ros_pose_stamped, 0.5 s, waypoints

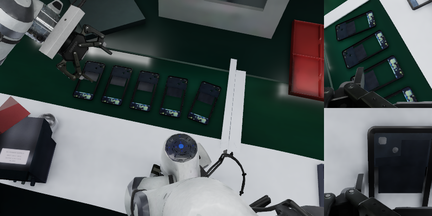R 299 -15 9, 1 0 -100, 8 100 0, 88. L 521 250 241, -1 -69 -72, -87 36 -33, 88. Camera 75 -27 947, 45 10 -89, 22 -97 0
right_pose: {position: {x: 0.2986, y: -0.0155, z: 0.0089}, orientation: {x: 0.041, y: 0.999, z: -0.001, w: 0.003}}
right_gripper: {position: 0.0881}
left_pose: {position: {x: 0.5210, y: 0.2502, z: 0.2413}, orientation: {x: 0.467, y: -0.802, z: 0.319, w: 0.194}}
left_gripper: {position: 0.0884}

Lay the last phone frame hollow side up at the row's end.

right_pose: {position: {x: 0.2971, y: -0.0151, z: 0.0077}, orientation: {x: 0.049, y: 0.999, z: 0.000, w: 0.000}}
right_gripper: {position: 0.0884}
left_pose: {position: {x: 0.5154, y: 0.2448, z: 0.2488}, orientation: {x: 0.463, y: -0.798, z: 0.334, w: 0.193}}
